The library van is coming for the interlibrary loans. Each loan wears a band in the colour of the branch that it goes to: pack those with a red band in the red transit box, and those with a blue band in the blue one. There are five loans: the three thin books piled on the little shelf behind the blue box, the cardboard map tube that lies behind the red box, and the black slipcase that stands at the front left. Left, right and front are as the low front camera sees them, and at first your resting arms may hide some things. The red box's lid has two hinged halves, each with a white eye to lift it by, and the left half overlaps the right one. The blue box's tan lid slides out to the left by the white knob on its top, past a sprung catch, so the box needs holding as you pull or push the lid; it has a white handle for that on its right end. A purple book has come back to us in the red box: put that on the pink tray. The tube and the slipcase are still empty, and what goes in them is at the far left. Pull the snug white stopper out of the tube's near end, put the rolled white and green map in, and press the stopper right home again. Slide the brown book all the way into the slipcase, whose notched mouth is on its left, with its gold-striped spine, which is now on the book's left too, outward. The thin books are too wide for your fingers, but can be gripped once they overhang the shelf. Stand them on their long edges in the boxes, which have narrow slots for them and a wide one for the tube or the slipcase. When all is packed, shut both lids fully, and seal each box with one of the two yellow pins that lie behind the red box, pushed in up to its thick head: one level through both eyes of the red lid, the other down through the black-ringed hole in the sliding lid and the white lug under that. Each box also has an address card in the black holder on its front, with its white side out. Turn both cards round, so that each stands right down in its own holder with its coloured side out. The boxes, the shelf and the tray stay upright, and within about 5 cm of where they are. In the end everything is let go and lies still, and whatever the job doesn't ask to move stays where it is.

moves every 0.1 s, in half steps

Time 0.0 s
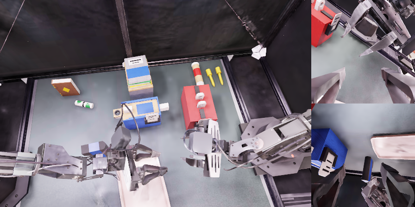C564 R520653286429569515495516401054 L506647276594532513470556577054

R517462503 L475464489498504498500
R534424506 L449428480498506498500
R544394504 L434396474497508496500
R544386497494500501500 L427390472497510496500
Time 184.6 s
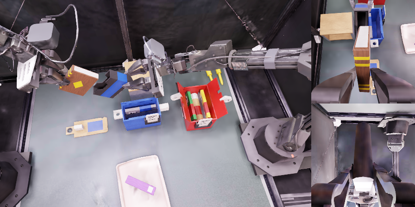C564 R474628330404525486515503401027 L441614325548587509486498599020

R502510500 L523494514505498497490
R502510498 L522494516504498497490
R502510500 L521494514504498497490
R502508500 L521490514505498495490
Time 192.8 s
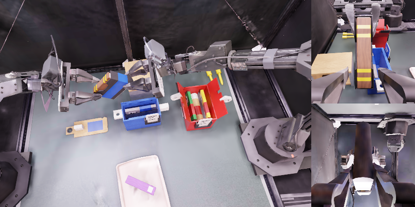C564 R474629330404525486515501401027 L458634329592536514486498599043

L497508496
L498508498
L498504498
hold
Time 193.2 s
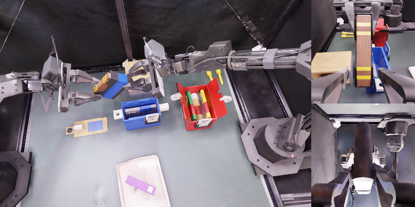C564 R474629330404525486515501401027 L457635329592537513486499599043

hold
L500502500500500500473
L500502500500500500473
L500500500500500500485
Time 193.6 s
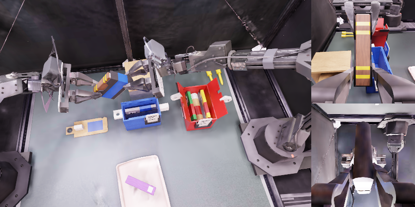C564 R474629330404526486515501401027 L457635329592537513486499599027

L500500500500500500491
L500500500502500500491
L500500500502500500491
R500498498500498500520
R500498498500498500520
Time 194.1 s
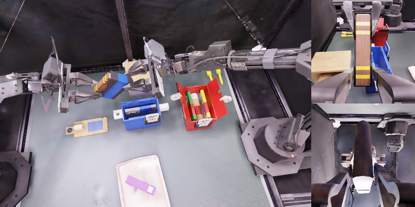C564 R474629330404525485516502401038 L457635329592537513486499599027

R500500500500500500513
R502504502
R503504504
hold
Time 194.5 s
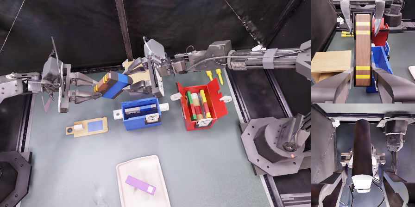C564 R474629330404525485516502401045 L457635329592537513486499599027

hold
R530496506
R559488511
R580480515
R562482516
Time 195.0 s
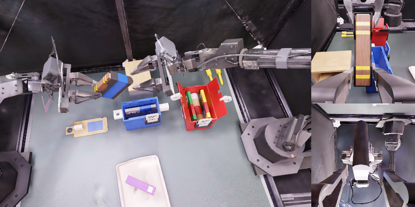C564 R481627331404525485516502401045 L457635329592537513486499599027

R564488512501500496500
R573490508500500492500
R586488511502502489500
R565494511500502492500
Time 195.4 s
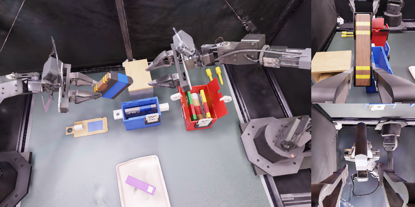C564 R494624333405529485516502401045 L457635329592537513486499599027

R565504508503500483500
R574510502503500475500
R582512504504502471500
R585514508506502466479 L507498496496500513490
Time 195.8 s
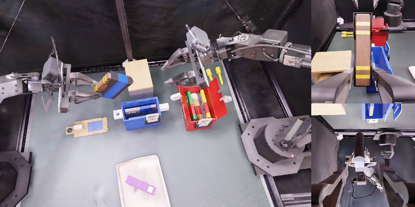C564 R507624333410542486516501401041 L457636329592538513486500599027

R587518505505502464479 L517496493494498524490
R578518505506502468488 L522486489501500524490
R578518505506500476500 L526480489505502524490
R580522502503500483500 L525480493503502524490
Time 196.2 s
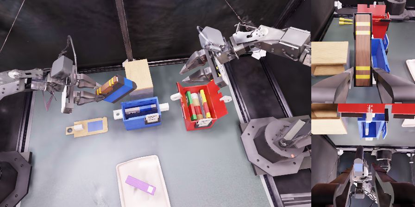C564 R520625332418556487517502401025 L459637327584553512484503599027

R586524501501502485500 L525478493503502524490
R564520502498504490500 L520478496505502517490
R561524498496502503500 L520478496505502517490
R568528493494500513500 L522478498504502522490
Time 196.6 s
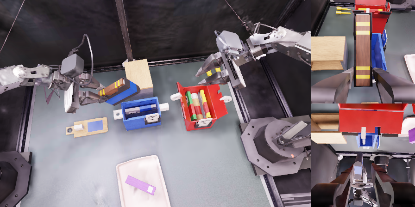C564 R533628332420558487518503402025 L462636325576564511483504599027

R578530493494504520500 L527476495505502524490
R552520496493504514500 L522482498505502515490
R549522492490504522500 L524486497502502522490
R558526484488500533500 L529484494500500531490
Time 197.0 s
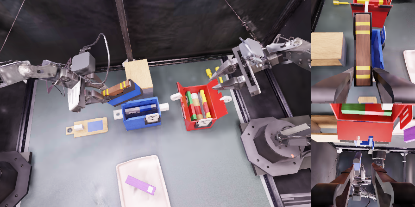C564 R543631330413548486518505402025 L464635324566575509482504598027

R548520497489504527500 L527484495503502524490
R550520494486504531500 L531482490503504526490
R558526484487500539500 L531482494500500531490
R547518493487504529500 L526482497502502522490
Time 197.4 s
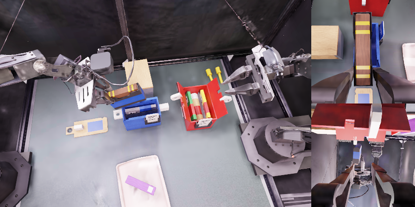C564 R553635329406530486516505401025 L468635322551586507482503598027

R533536493486504523500 L527484495502502520490
R524554489489500518500 L528484497502500522490
R527560491489502516500 L527486495502500522490
R519540492490502512500 L526484495503502514490
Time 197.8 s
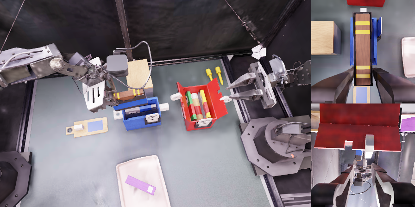C564 R558642329403520486515505401025 L471635320537593505482502598027

R509520492491500506500 L528494497503502505490
R500508492493500504500 L530502498505500503490
R500504492495500503500 L532506496504500501490
R498502492495500503500 L529502494504500501490
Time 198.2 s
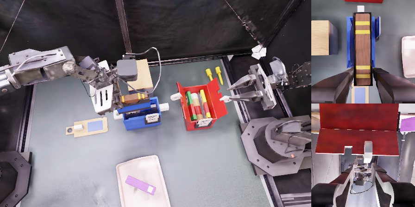C564 R559644329403519486515504401025 L474638319533594504482502598027

R500502492495500503500 L526500497
R500502492495500503500 L524498499504500499490
R501502494 L524496499
L524494499504500497490
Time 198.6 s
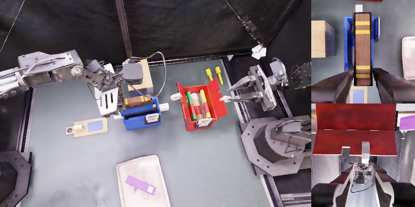C564 R559644328403517485516502401025 L476640318531595504481502598027

L526494499504500499490
L522490500
L516488501
L513484502505500495490
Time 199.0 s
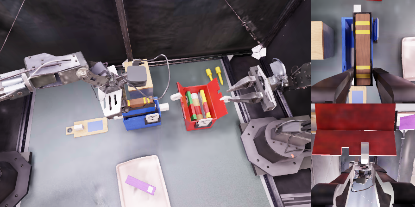C564 R559644328403517485516502401025 L477641318529596503481502598027

L513484502505500495490
L513484502505500495490
L513484502505500495490
L511484502503500495490
L507488503
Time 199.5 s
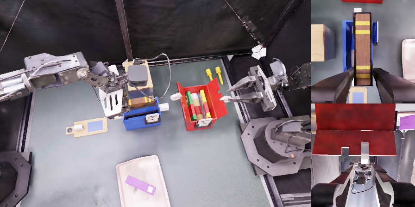C564 R559644328403517485516502401025 L478640318530595505481501598027

L504490501
L502494502
L502494500
L500496500
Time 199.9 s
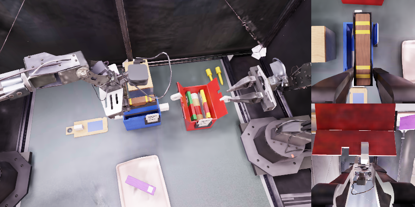C564 R559644328403517485516502401025 L479640318531595505481501598027

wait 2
L500512500
L502524502
L498542502
L493560497
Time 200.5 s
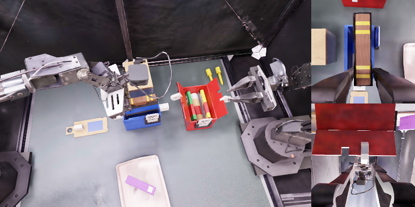C564 R559644328403517485516502401025 L480640319533594507481500598027

L493568497495500505490
L492568500491500506490
L491564506487500505490
L488560511484500503490
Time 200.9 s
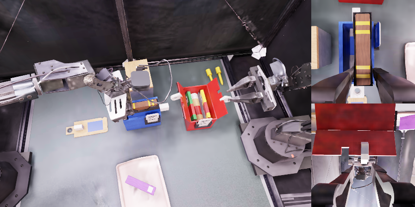C564 R559644328403517485516502401025 L481648318534594504482503598027

L486546511488498502490
L487544507491498504490
L488544502491500504490
L488546500491500504490
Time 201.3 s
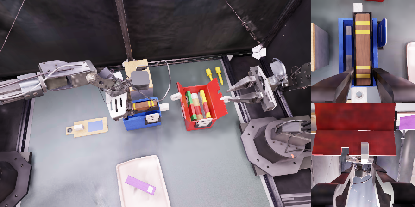C564 R559644328403517485516502401025 L480652320534594499482507598027

L486536503493498505490
L486534503495498505490
L486538501495498505490
L487540498493500505490
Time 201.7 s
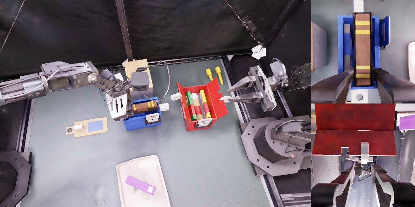C564 R559644328403517485516502401025 L480655320535594497482509598027

L488542500493500505490
L486536501495498505490
L486530501495498505490
L486524501
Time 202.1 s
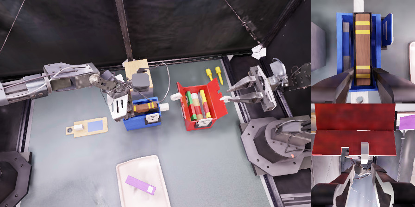C564 R559644328403517485516502401025 L481657320535594497482510598027

L486524501497498505490
L485524499497500505490
L487524498497500505490
L490518500
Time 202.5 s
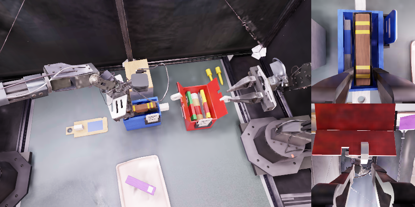C564 R559644328403517485516502401025 L480658320534594496482511598027

L493514497
L493512497
L496506499
hold
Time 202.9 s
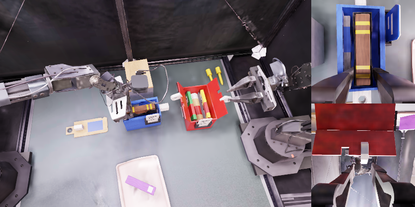C564 R559644328403517485516502401025 L479660320533594495482511598027

hold
hold
hold
L500500500500500500514
L500500500500500500507
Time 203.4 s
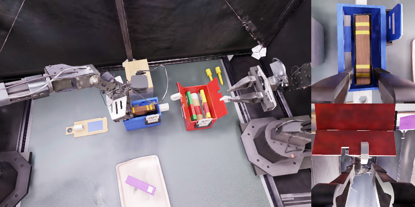C564 R559644328403517485516502401025 L479660320533594495481511598030

hold
L504498497
hold
R500512500
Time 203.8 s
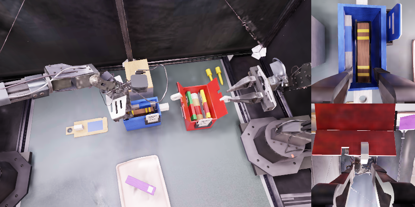C564 R559644328403517485516502401025 L479660320533594495481511598030

R500522500
R498524500
R498516498
R500514500
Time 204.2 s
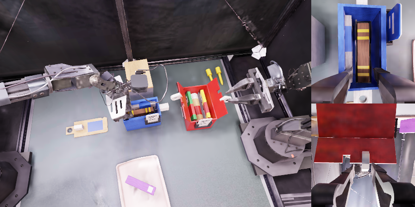C564 R559648328403517485515502401025 L479660320533594495481511598030

R500514498
R500516498
R500518498
R500518498
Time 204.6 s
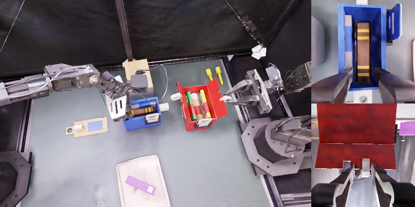C564 R559651329403517485515502401025 L479660320533594495481511598030

R499512496
R499504496
R497500496
R500500498
hold
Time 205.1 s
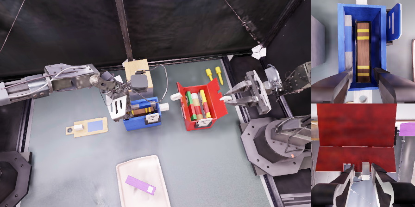C564 R559652329403517485515502401025 L479660320533594495481511598030

R500500498500500500484
R500500498500502500484
R500500498500500500493
hold
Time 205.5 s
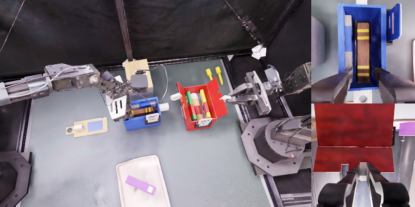C564 R559652328403517485515502401010 L479660320533594495481511598030

hold
hold
R494496499503500483500
R489492498506500466500
R485490497508500456500
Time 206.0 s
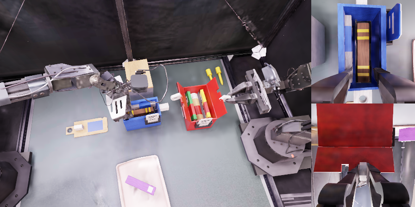C564 R558651328405529487514501401010 L479660320533594495481511598030

R483490495507500454500
R483492495509498453500
R483494497509496451500
R483496495509494451500
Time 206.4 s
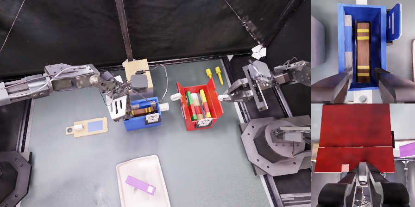C564 R556649327416553489512500401010 L479660320533594495481511598030

R481494498509494451500
R481496498509494451500
R481496498511494453500
R479498498511494453500
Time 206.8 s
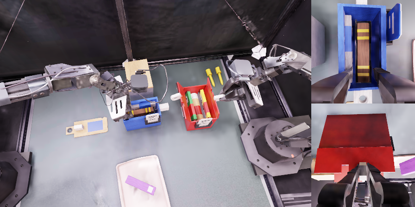C564 R552648327437577492513500401010 L479660320533594495481511598030

R479500498511494451500
R477500498509494451500
R478500500509494453500
R478502500509494453500
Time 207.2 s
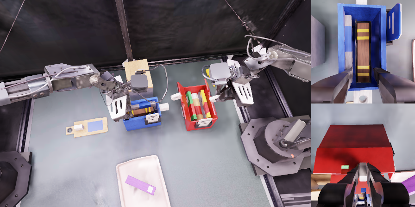C564 R550648326459591494513500401010 L479660320533594495481511598030

R478504500509494451500
R478506500509496451500
R476506501509496451500
R476506501509496451500
